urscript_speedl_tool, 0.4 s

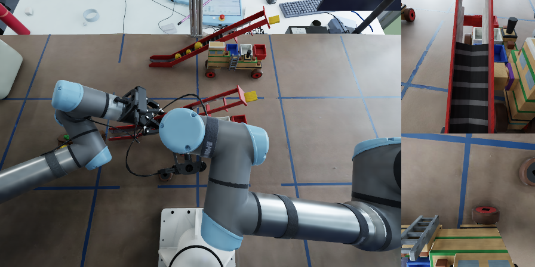R -39 558 173, -3 97 26, -99 0 -13, 64. L -125 591 250, 69 72 9, 12 1 -99, 50. Camera 699, 1 95 32, 100 -1 0

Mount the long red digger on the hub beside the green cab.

speedl(in_tool([0.000, 0.000, 0.000, 0.00, 0.00, 0.00]), a=5) # right
rq_move(187) # right
speedl(in_tool([0.000, 0.007, 0.000, 0.00, 0.00, 0.00]), a=5) # left
rq_move(228) # left
